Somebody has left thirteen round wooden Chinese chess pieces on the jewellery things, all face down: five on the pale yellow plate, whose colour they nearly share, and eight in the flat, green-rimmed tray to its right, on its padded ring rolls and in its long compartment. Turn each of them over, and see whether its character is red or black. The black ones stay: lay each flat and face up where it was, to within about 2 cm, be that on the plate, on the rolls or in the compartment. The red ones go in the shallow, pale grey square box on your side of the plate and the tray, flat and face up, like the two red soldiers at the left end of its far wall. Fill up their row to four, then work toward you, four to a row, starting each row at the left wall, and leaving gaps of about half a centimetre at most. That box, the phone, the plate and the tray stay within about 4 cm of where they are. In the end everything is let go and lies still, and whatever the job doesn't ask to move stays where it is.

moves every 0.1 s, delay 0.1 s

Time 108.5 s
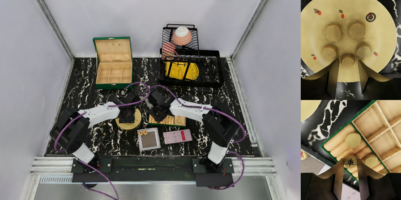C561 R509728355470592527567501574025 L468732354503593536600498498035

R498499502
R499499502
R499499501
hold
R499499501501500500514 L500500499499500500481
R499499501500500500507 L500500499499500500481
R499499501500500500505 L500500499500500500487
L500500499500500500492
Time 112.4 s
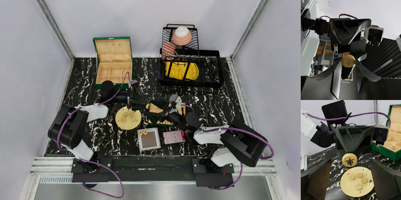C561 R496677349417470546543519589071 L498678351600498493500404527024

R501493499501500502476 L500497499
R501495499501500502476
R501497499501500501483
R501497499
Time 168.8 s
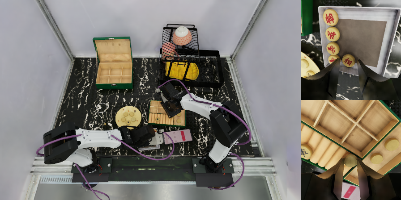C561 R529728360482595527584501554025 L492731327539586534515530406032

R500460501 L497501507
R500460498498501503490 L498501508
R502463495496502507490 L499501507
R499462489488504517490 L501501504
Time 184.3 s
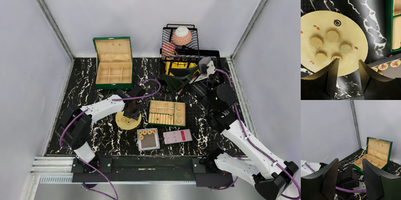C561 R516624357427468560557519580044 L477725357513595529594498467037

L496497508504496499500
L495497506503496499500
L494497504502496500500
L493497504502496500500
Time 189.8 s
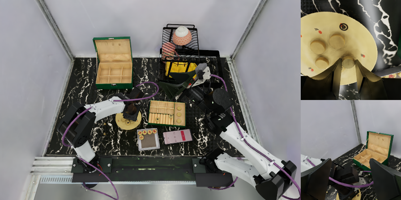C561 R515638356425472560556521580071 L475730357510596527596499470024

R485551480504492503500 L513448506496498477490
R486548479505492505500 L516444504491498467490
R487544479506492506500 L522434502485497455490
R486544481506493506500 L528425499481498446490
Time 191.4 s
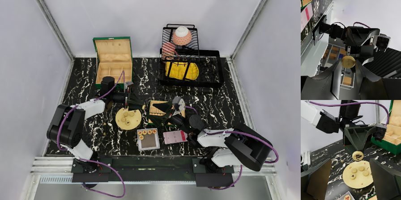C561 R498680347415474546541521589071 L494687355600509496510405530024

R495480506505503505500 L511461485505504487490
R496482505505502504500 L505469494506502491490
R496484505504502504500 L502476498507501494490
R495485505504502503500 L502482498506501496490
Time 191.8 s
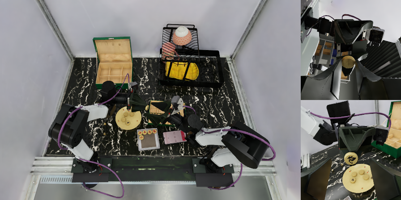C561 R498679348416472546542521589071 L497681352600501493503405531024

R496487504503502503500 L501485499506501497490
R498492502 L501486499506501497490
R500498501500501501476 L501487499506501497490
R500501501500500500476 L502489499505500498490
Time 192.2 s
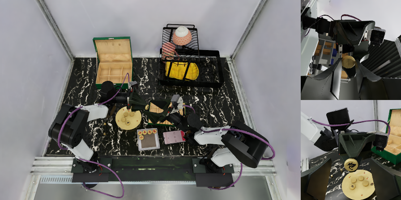C561 R497675349418468547543519588064 L497680351600499493501404529024

R500501500500500500483 L502491500504500498490
L502492500503500499490
L501493500503500499490
L500495500
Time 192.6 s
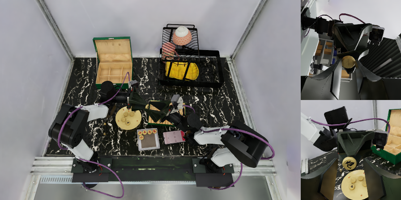C561 R497675349418468547543519588047 L497679351600498492500404527024

L500497499
hold
hold
hold
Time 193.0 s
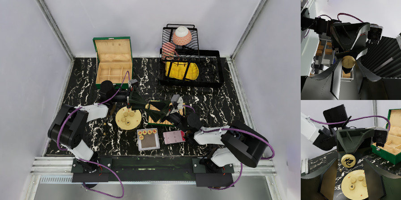C561 R497675349418468547543519588047 L497677351600498492500403526024

hold
hold
R500500500500499500468
R500500500500499500468
R500500500500499500477
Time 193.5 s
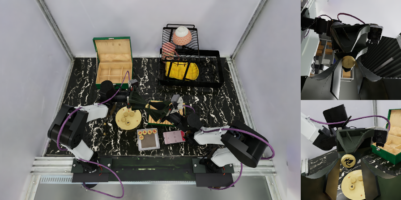C561 R497675348417468546542519589024 L498677352600498493500403526024

R500501501499500500492
R500501501499500500492
R500501501499500500492
L499501499500501500521
L500501499500501500521
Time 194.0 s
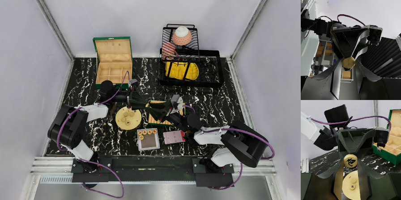C561 R497675348417468546542519589024 L498677352600498493500403526026

L500501499500501500518
hold
L500500502
L500500502
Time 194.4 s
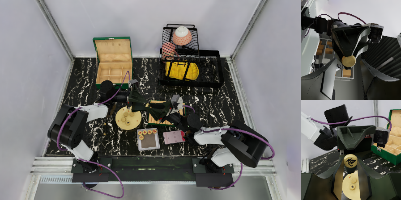C561 R497675348417468546542519589024 L497677351600498492500403526044

L500500502
R502500499 L493501506
R505500497 L486502509
R508500496 L476502513501499500500
R511499494 L468501518501498500500
R512500494 L474493514508494501500
R511504494 L485485507515492501500
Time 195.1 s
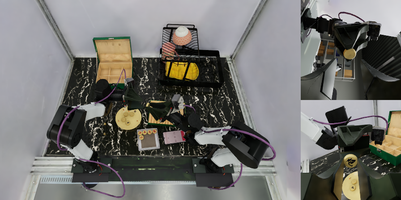C561 R498672348418465546542519589024 L490677355600498494499403523044

R508510494498499497490 L497469497529487502500
R505514495498499496490 L504454493541481503500
R505513495498499496490 L509445495550474503500
R505512495498500497490 L512445497553470504500
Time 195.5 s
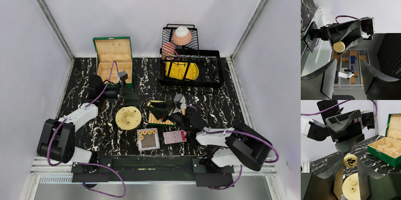C561 R499672348418465546542519589024 L489661350600497506498401485044

R502517497497499492490 L513450501553467505500
R498519499496498488490 L512454507553464505500
R486528504493496476490 L510453511553462505500
R477538508491494466490 L509451513555461505500
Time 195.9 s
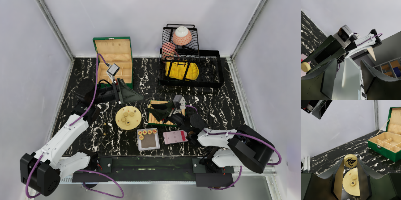C561 R499677347415475546542520589025 L494640342596485525506425434044

R466548512489491453490 L506454517551462504500
R462561513486489444490 L503457519547464504500
R462577511483487436490 L498469522535469503500
R464593506479486431490 L496476521527474502500
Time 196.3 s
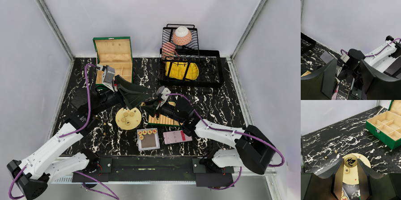C561 R487683355410513541543510590025 L498626339588471538527464411044

R471599500478486428490 L494484519517481501500
R478593497479486429490 L494488514510487500500
R489579495483488437490 L495489511506492498500
R500568494486489445490 L496490508504495497500
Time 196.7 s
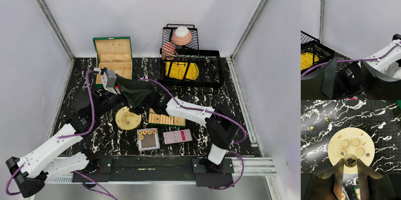C561 R470706359432570521534505594025 L497624342583468545539476411044

R515557490490492459490 L498491506503496497500
R518545490494494471490 L498491505502497497500
R519534490497496482490 L499493504502498498500
R510523494500497490490 L500495503
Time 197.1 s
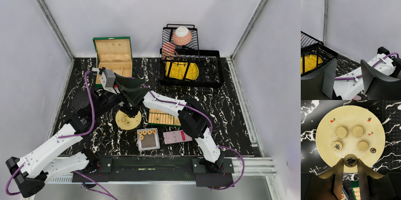C561 R473723357458590510531504595025 L497622343582466547541478412044

R501513497501497496490 L501498502
R499510497501497497490
R499510496501497497490
R499510497501497497490
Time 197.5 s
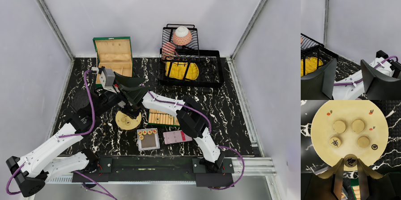C561 R474723357459590510531503595025 L497621344581465547541478412044

R499510496501497497490
R499510496501497497490
R499509497501498498490
R500506498
R501503500
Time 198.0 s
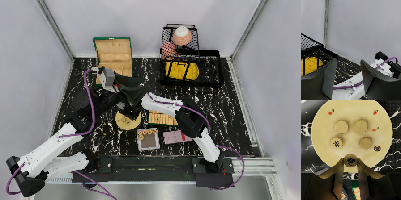C561 R473725356460591510529502596025 L497621344581465547541478412044

R501501502
hold
hold
hold
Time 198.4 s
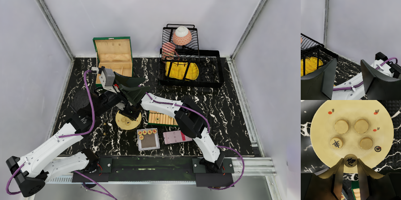C561 R473726356461591510529502596025 L497621344581465547541478412044

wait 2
R501502501
R501505501
R501510501
R501514501
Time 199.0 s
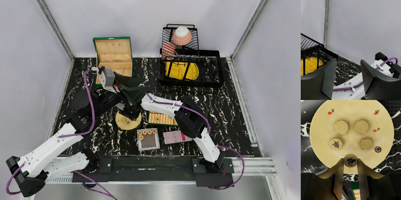C561 R473727356461591510529502596025 L497621344581465547541478412044

R500515501
R499515502
R498512502
R498509502
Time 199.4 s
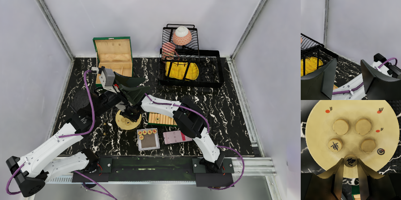C561 R474731356461591510529502596025 L497621344581465547541478412044

R499506502
R499504502
R500503501
R500503501
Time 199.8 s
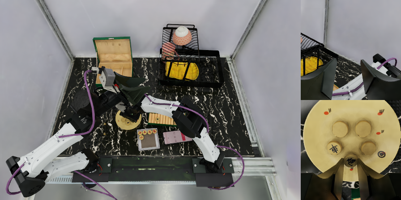C561 R473732356460591511529501596025 L497621344581465547541478412044

R501503500499500499514
R501503501499500499507
R500502500499500499505
hold
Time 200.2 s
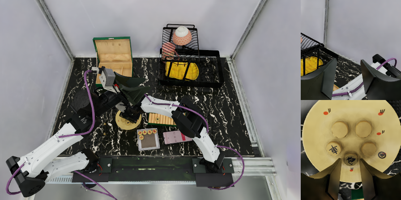C561 R473733356461591510529501596031 L497621344581466547541478412044

R499498500
R500498501
R500498501
R499490500
R499482500
R499470500
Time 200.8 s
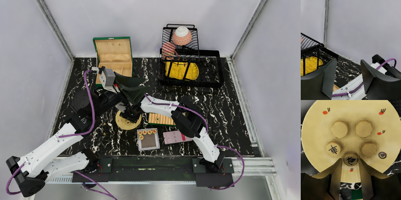C561 R474732356462592510529502596031 L497621344581466547541478412044

R499461501
R508464500501504501500
R517469499500509501500
R540474498500522500511
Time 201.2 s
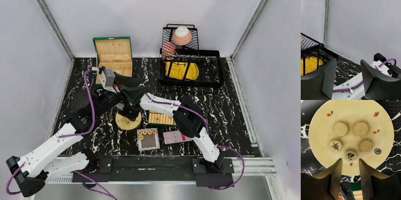C561 R473727356462592510529502596031 L497621344581466547541478412044

R560473498499534500511
R580471501500547501508
R586469506502556503500
R589471507503561503493
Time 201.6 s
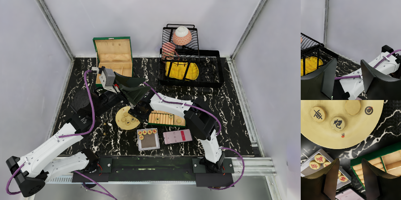C561 R496723354473595517560503580042 L497621344581466547541478412044

R590475507503564502493
R589480505502563501495
R592484501501563500500
R582491496500554499500
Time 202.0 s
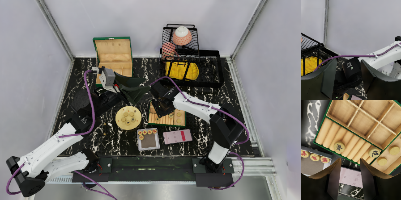C561 R523717357487594531595503532035 L497621344581466547541478412044

R570496494499546498500
R545507493500531498500
R528517493500520498500
R515521492500511498500
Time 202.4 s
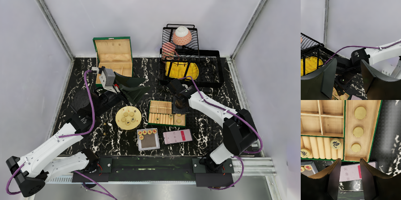C561 R540718356500595531600501496035 L497621344581466547541478412044

R508518497502507500500
R504510502504505501500
R503506503504504500500
R503503502504503500500
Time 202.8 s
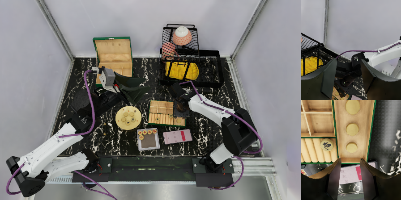C561 R541722354501595530600501493035 L497621344581466547541478412044

R503502502503503500500
R504502501503503499500
R505502500502503499500
R505502499502503499500
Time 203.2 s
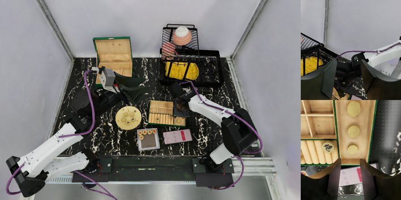C561 R541723355502595531600501492035 L497621344581466547541478412044

R503500500
R501497501
R500496502
R499496501
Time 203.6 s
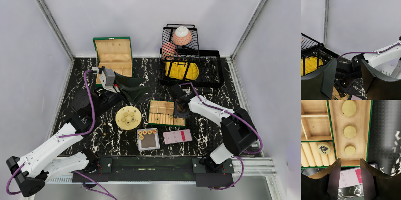C561 R542723354503595532600500490035 L497621344581466547541478412044

R499497501
R500498500
R500500499
hold
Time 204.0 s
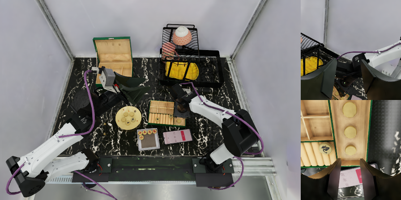C561 R542723355503594533599501490035 L497621344581466547541478412044

R500505500
R502510500
R502519500
R501527500
R500526502
R499524503
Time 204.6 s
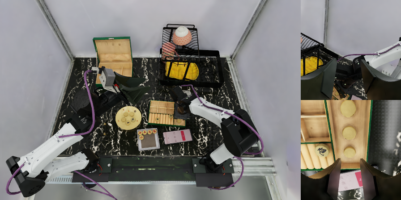C561 R542727354502594533599501490035 L497621344581466547541478412044

R499519503
R500515502
R500512502
R501511500
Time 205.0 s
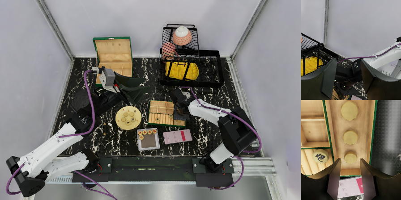C561 R542730355501594535599502490035 L497621344581466547541478412044

R502510499497499499500
R502510498497499498500
R502509498497499498500
R502509498497499498500
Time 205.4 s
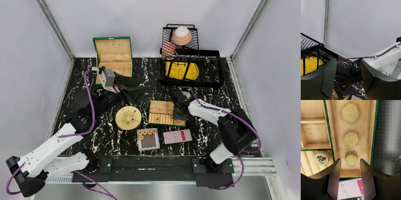C561 R542730355501594535599502490035 L497621344581466547541478412044

R502508498497499499500
R501505499
hold
hold
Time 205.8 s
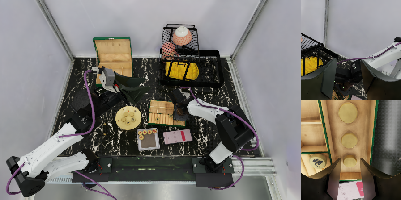C561 R542732355503594533599501490035 L497621344581466547541478412044

hold
hold
hold
hold
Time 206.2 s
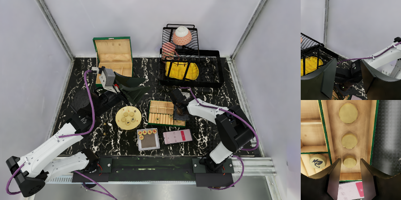C561 R542732355503594533600501490035 L497621344581466547541478412044

R499500499499500500480
R500500499500500500480
R500500499500500500486
R500499499500500500492
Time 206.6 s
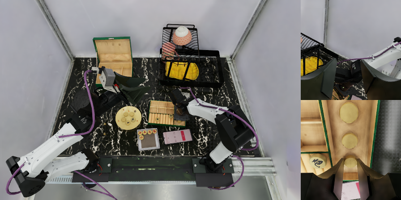C561 R542733355502595532600501491025 L497621344581466547541478412044

R500499499500500500492
R500499500500500500492
R500489499 L500506500500500500527
R500478499 L500511500500500500527
R500462500 L500528500500500500520
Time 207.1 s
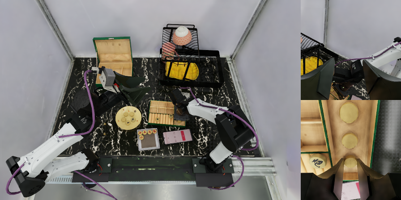C561 R542733355503595532600500491025 L497621344581465547541478412070

R499446501 L500545500
R493443505502500506490 L499561500
R492450503501499510490 L498563499
R488459497495497521490 L497560497503500496500
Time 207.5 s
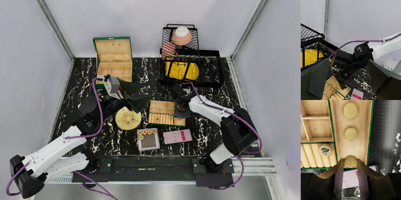C561 R541721356499595532599504491025 L498641345583471548542476413071

R481460495491494530490 L496556496504500495500
R469450496488492545490 L496552496505500494500
R457439496488489556490 L497552497505499494500
R450432495488487564490 L497543497505499494500
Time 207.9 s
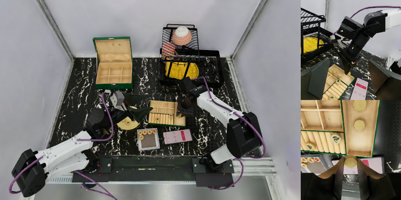C561 R539715355476594522596527489025 L498660345583472548543476413071

R446427492488485568490 L496531496506499494500
R444423491488484570490 L495508496507499492500
R444421493489484572490 L494494496507499492500
R448425495489485569490 L495489496506499493500
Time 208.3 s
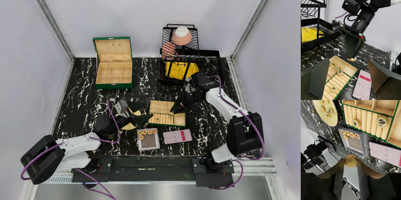C561 R525699353421561504560579486025 L498673345583471548542476412071

R455429493488486565490 L497493497504499495500
R461438490490488553490 L506500502502499498500
R464442489494488544490 L514505506
R465449485498489533490 L520505510
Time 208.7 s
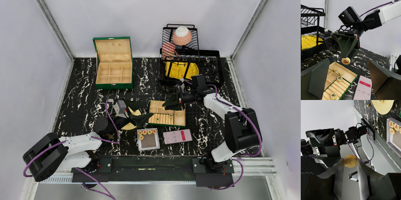C561 R514689354402520498520595477025 L500673345583468546541477412071

R466456480500490526490 L521497512502498498500
R473462478501491520490 L514491509504497496500
R479466478502492516490 L506489506504497496500
R488471484503494512490 L500489502504497496500
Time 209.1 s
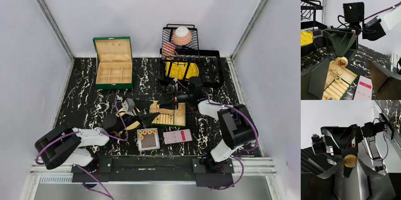C561 R506683351400504492506596474025 L506675348583469547541476412071

R495477492504496508490 L498489502504498497500
R499485496503498504490 L498491501503498498500
R499491496502498502490 L499493501503498498500
R499495497 L498494501503498498500
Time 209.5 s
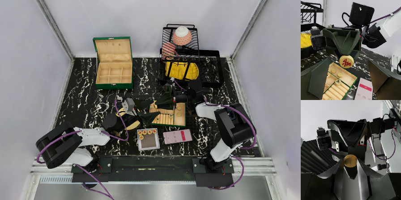C561 R505679350400499491501597476025 L506674348582468547541476412071

R499495497 L499494501502498498500
R499495497 L499496500502499499476
R499496497 L500499500501499500476
R499497498 L500500500500500500483
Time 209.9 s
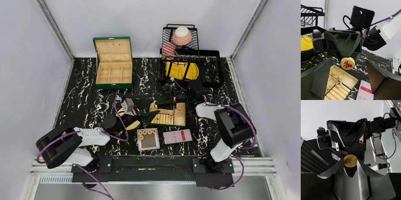C561 R505679349401498489501597476025 L506672348581465547542478412049

R499497499
R500497500
R500497500
R500498500
R500497501
R500498501
R500498501
R500498501
R500498501
R500498501
R500498500
R500498500
R500498500
R500498501
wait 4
